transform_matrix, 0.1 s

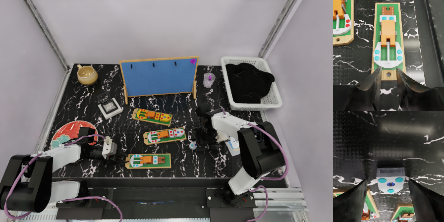R 241 -184 17, 0 0 -100, -99 -14 0, 65. L 158 144 50, 1 -95 -32, -100 -2 1, 22. Camera -124 -21 889, 54 -2 -84, 0 -100 2
right matrix: 0.140 -0.990 -0.001 0.241 -0.990 -0.140 0.000 -0.184 -0.001 0.001 -1.000 0.017; gripper: 0.065
left matrix: 0.013 -1.000 0.013 0.158 -0.319 -0.016 -0.948 0.144 0.948 0.008 -0.319 0.050; gripper: 0.022

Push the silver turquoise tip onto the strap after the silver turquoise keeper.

right matrix: 0.140 -0.990 -0.012 0.237 -0.990 -0.140 -0.006 -0.184 0.004 0.013 -1.000 0.014
